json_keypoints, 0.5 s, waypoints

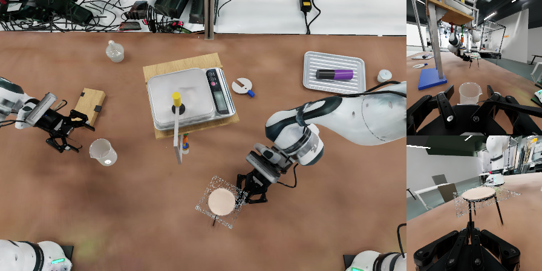R 197 -98 59, -68 64 -36, 73 67 -16, 6. L 384 415 132, -40 -89 -20, -92 39 10, 87. Camera 3 0 1023, 42 2 -91, 3 -100 -1
{"right": {"points": [278.0, -175.5, 102.4, 187.6, -106.9, 61.5, 206.3, -89.5, 57.2]}, "left": {"points": [432.5, 522.0, 155.4, 335.3, 435.6, 136.8, 433.2, 393.9, 126.2]}}

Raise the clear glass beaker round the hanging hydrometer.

{"right": {"points": [276.9, -175.6, 104.1, 188.8, -105.5, 61.1, 203.3, -92.2, 57.9]}, "left": {"points": [448.6, 536.4, 137.4, 348.6, 455.5, 111.1, 444.0, 408.8, 107.1]}}
